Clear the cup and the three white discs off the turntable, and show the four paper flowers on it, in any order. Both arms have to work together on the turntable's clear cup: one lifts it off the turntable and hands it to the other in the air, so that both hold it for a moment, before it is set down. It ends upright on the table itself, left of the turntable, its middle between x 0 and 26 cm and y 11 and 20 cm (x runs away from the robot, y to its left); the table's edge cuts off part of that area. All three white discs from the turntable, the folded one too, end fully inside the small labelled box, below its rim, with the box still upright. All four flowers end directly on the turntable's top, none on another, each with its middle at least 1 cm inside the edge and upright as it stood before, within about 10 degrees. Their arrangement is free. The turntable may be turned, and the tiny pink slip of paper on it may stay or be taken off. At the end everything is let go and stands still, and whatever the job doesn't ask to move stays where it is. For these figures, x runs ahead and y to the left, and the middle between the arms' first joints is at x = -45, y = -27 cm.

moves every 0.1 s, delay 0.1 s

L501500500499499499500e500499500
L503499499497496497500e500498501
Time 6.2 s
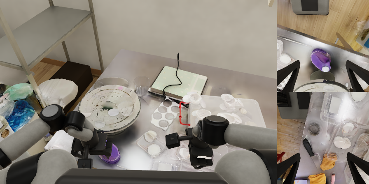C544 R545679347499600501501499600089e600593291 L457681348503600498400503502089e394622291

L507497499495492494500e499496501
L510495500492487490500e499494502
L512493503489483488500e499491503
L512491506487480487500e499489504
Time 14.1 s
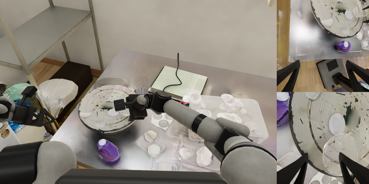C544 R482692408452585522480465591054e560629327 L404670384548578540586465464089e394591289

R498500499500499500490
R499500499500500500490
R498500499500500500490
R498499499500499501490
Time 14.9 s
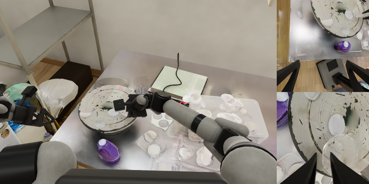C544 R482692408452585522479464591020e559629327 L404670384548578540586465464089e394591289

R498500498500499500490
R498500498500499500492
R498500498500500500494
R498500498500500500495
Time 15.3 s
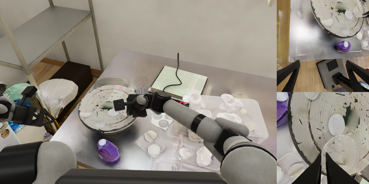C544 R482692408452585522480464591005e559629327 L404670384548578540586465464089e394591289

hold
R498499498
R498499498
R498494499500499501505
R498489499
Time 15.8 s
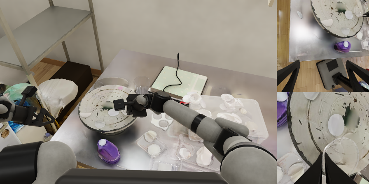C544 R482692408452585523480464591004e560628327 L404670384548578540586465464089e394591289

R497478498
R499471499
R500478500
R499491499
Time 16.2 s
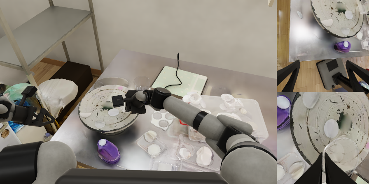C544 R481683408451584524479463590004e561627327 L404670384548578540586465464089e394591289

R500499498
R500500497
R500500497
R500500497
R499500497
R499500497
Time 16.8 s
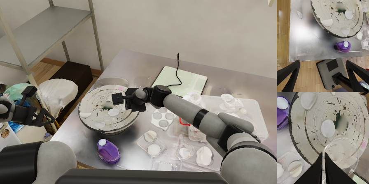C544 R481683408451584523480463591004e561626327 L404670384548578540586465464089e394591289

R499500498
R499499498
R499499498
hold
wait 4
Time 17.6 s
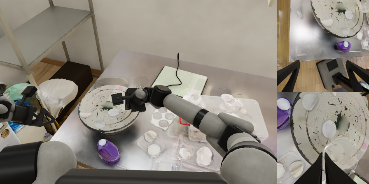C544 R481683408451584522479464591004e560626328 L404670384548578540586465464089e394591289

hold
R492500497500498500500e496501501
R472499491499492501500e484503504
R447497482499484502500e469505507
R421492470500477503500e454506508
R410489459500473502500e445505507
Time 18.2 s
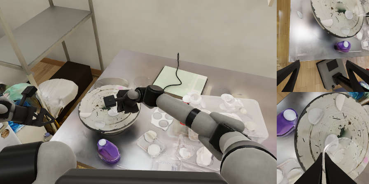C544 R464683402447584512463465586004e551626330 L404670384548578540586465464089e394591289

R410486452500471501500e441501504
R417483449500472501500e442497501
R431481452501475501500e450494498
R448484460502480500500e461494496
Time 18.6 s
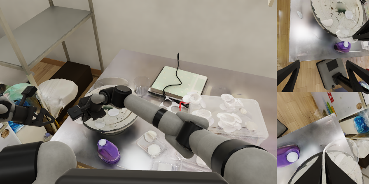C544 R431677383447584491432464564004e532626332 L404670384548578540586465464089e394591289

R469489475501488500500e475495497
R488496490500495500500e490498498
R501503500
R502504502
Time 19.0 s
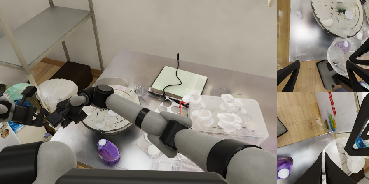C544 R422673377448584486426463556004e523625331 L404670384548578540586465464089e394591289

R501503501
R501503501
R501502501
R501502501
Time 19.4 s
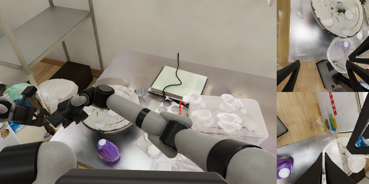C544 R423673377448584486426463556004e523625331 L404670384548578540586465464089e394591289

R501502501
R501502501
hold
hold
hold
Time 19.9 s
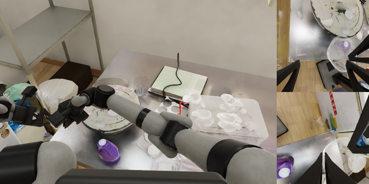C544 R423674377448584486426464556004e523625331 L404670384548578540586465464089e394591289

hold
L505501500500500500460
L510503500500500500460
L512505499500500499460
L513504500500501499477
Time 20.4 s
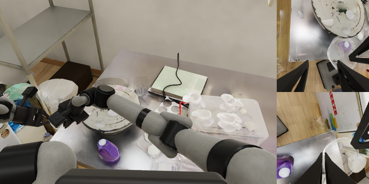C544 R423674377448584486426464556004e523625331 L406671384548578540587465465039e394591289

L508506501500500500493
L506508503
R499498499 L506510503
R499498499 L507509503
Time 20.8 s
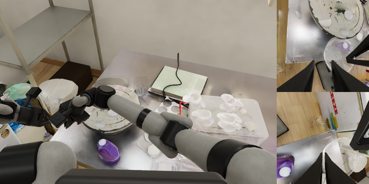C544 R424675378449585486426464556004e523625331 L409672385548578540587465464032e394592290

L506508503
L504508503
L503508502
L502507502
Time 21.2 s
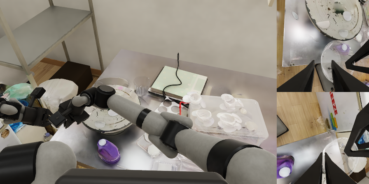C544 R424674377448584486426464556004e523625331 L411674386549578540586465464032e394594291

L502507502
L502507502
L502508502
L501508502
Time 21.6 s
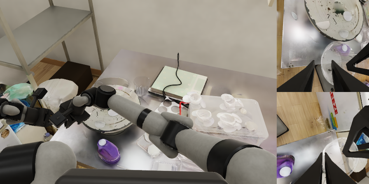C544 R424675378449585486426464557004e524625331 L412675387549577540586465464032e394595292

R498499499 L502509501
R498499499 L502509500
L502509500
L502509500
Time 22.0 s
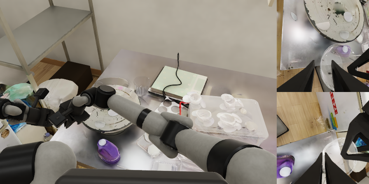C544 R424675378449585486426464557004e524625331 L413676388549577541586465463032e394597293

L502509500
L500508499
L499507499
L499506498
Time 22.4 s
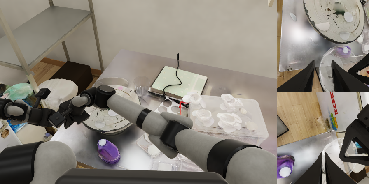C544 R424675377449585486426464556004e523625331 L414677389549577541586465463032e394598293

L499506498
L499506497
L499506497
L499505498
L499505498
L499505498
L499505498
L499506497
L499505498
L499505498
L499505498
L499505498499500501468
L499506497499500501468
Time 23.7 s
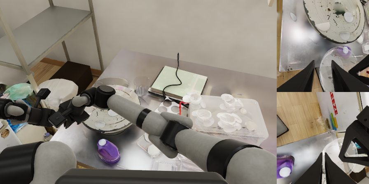C544 R424675377449585486425464556004e523625331 L414677389549577541586464463018e394598293

L496505497499500501481
R502501502 L499505496498500500490
R501500502 L499505497498500500491
L499505497499500500491
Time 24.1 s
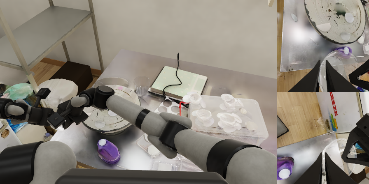C544 R423674376448584485425464556005e523625331 L413677389548578541587466464009e394598293

L499505497
R501500502 L500505497
R501500502 L500505496
L500506496
L500506496
L500506496
L500506496
L500506496
L500506496
L500505496
L500504497
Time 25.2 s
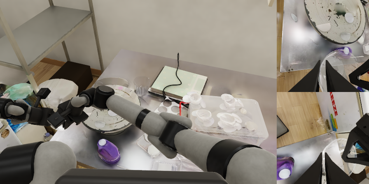C544 R423674377448584485425464556004e523625331 L413677389548577541586466463009e394598293

L499504497
L499504497
L499504497
L499504497
L499504497
L499504497
L499504497
L500503497
L500504497
R500499500500501500509 L499504497
L499503497
L499503497
L499504496
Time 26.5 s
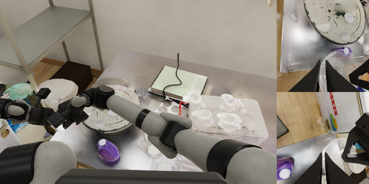C544 R423674377448584485426464557005e523625331 L414677389548577542586466463009e394598293

L499504497
R500500500500500500518 L499504496
R500500500500499500518 L499504496
R500501498500499500510
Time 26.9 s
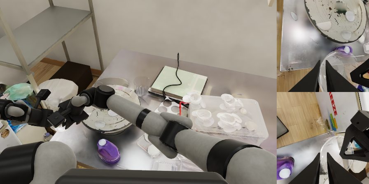C544 R423674377448584485426464557022e523625331 L413680387548578540587465464009e394598293

R500503498 L501494504
R500503498 L501494505
R500503498 L501494504
R507490500500499499508 L501495503
R515477502500499499508 L501495504
R520471504500499499540 L501495504
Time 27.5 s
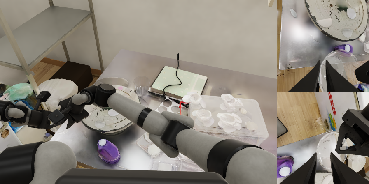C544 R425668378447583486427462557029e526624332 L413680387548578539587465464009e394599293

R522475504500499498540 L501495504
R516491501499499497536 L501495504
R507502498499499498517 L502495504
R503507495499499498507 L501495504
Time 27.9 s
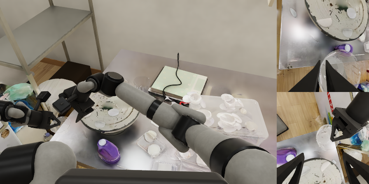C544 R431660381447584488427462556079e531622333 L413680387548578539587465464009e394599293

R501506495 L501495504
R501506495 L501495504
R501507495 L501495505
R501507495 L501495505
R501507495 L501497503
R501507495 L501497502
R501507495 L501497503
R501506495 L501497503
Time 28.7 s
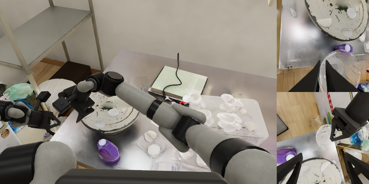C544 R430660380447584488426462556080e532622333 L413680387548578539587465464009e394599293

R501505497 L501497503
R501504498 L501496503
R501503498 L501496504
R501503498 L501496503
R500503498 L501497503
R500503498 L501497503
R501503498 L501497503
R501503499 L501497503
R500503498 L502496503
R501503498 L501497502
R501503499 L500499502
R500502498 L500499502
R501503498 L501498501
R501503499 L501498502
R500502498 L500499501
R501503498 L501499502
R501503499 L501499501
R500502498 L501498501
R501503498 L500499501
R501503499 L500499502
R500502498 L501499502
R500502498 L497501506501499500491e500505503
R501503499 L487509518503495501491e502517508
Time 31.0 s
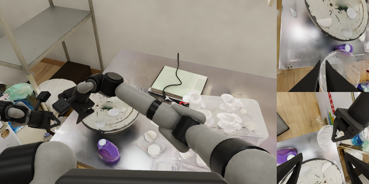C544 R431660380448584487426463556080e532622333 L413680388548578540587465464009e395601294

R501503499 L474520531504490502491e504532515
R501503499 L467537532503485501491e509545520
R501503499 L468551526501482499491e513553520
R501503499 L472561515499480497491e518554518
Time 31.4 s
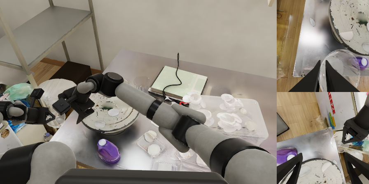C544 R431660380448584487426463556080e532622333 L398690402536576553593469480009e398614300

R501502499 L479565502497481496491e520549515
L488559493495485496491e518539511
L496539493496490497491e513525507
L501516498499496498491e506510503
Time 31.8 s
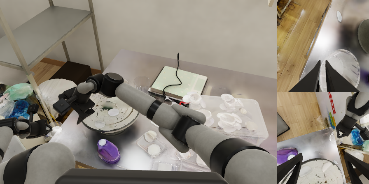C544 R431661380448584487426463556080e532622333 L391714400527579556594465504009e404629304

L501501502
L498496503
L498496503
L498496503
L498496503
L498497503
L498496503
L499497502
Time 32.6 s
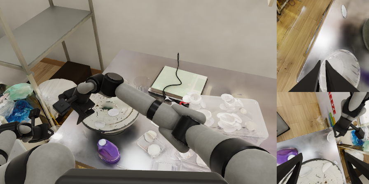C544 R431661380448584487426463556080e532622333 L392714400528579555593464504009e405631305

L499498502
L499498502
L499498502
L499498502
L499498502
L499498502
L499498502
L500498502
L501498502
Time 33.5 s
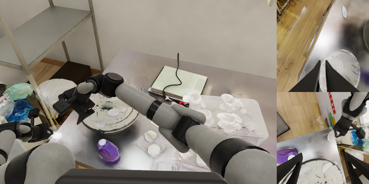C544 R431661380448584487426463556080e532623333 L391714400527579556593465504009e405631305

L501499501
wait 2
R505500502499502501510 L501502501
R511500504499504501510 L501504501
R515501506499506501506 L501506501
R516502507499506501500 L500505501
R514501506499505501500 L500504502
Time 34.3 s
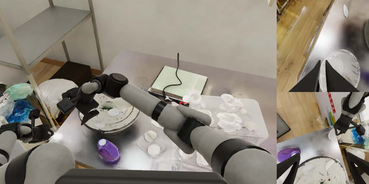C544 R436661380447584487429464560090e537624333 L391716400527579555593464504009e406632306

R513500507500506502500 L501504502
R513499508500506502500 L501504502
R514500508499506502500 L501505502
R514500508499507502500 L500505502
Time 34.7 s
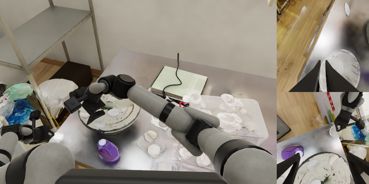C544 R441662381446583489433465565090e542626332 L391719400527579555593465504009e407633306

R513499508500506502500 L501504502
R513499508500506502500 L501504502
R514498508500506502500 L500504502
R515498509500507503500 L501504502
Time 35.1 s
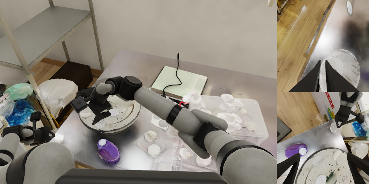C544 R447662382444583492437465569090e547628331 L391721400527579555593465504009e408634308

R515498510500507503500 L501503502
R514499509500506502500 L501502502
R513498509500506502500 L500502502
R513497509500507502500 L500501502
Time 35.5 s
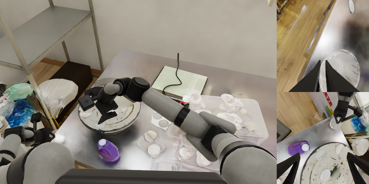C544 R452663384442581494443464574090e552629329 L391722400527579555593465504009e409634308

R515497510500507502500 L501499502
R515498509500507502500 L501499502
R514498509500506502500
R514498508500506503500
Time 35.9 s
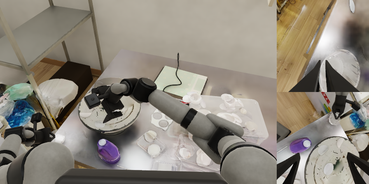C544 R458663386441581497448465578090e557630328 L391722400527579555593464504009e410634309

R515497509500507503500
R515498509500507502500
R515498510500507502500
R514498509500506502500
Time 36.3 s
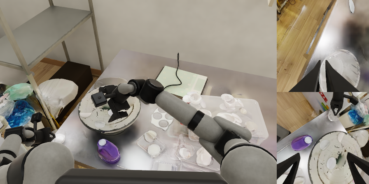C544 R463663387439579501455464582090e561631326 L391722400527578556593464504009e410634309

R515498509500506502500 L500500501500500500517
R515498508500507502500 L500501500500500500517
R515498509500507502500 L500501500500500500514
R515498508500506502500
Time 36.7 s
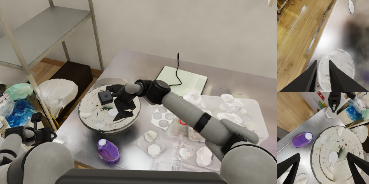C544 R469663389438578504461465585090e565632324 L391722400527578556593464504024e410634309

R515498508500506502500
R515498508500507501500
R515498509500507501500
R515497509500506502500
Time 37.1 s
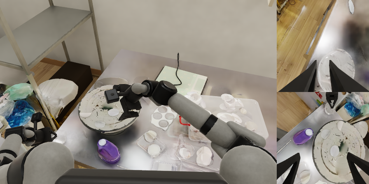C544 R474663390437578506467466588090e569633321 L391722400527578556593464504024e410635309

R516497509501507502500
R516498508501507502500
R515499507500506502500 L500499499
R516499508500506502500 L500498499
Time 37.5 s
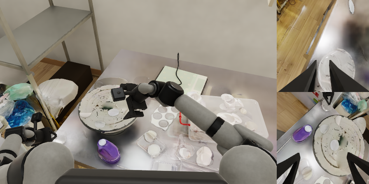C544 R480663392436576510474466590090e572633319 L391722400527578556593464504024e410634309

R516498507500507501500 L499499497
R516498507500507501500 L499499497
R515497508501506502500 L499500497
R516498508500506502500 L499500495
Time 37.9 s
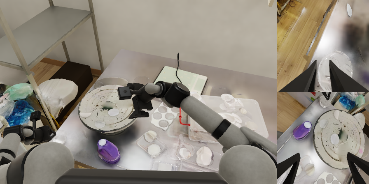C544 R485663393436576513480467592090e575634317 L390720401527577557593464504024e409634308

R516499507500507501500 L499499493
R516498507500507501500 L498500492
R516497507500506502500 L498500491
R516498508501506501500 L500501492
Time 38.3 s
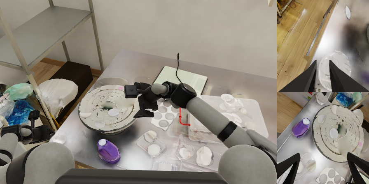C544 R491663394436575516487468594090e578634314 L390718401527577558593465503024e407633307

R516499507501507501500 L499501492
R516498506500507502500 L499501491
R518498507500507501500 L500500491
R518499507500506501500 L500501491
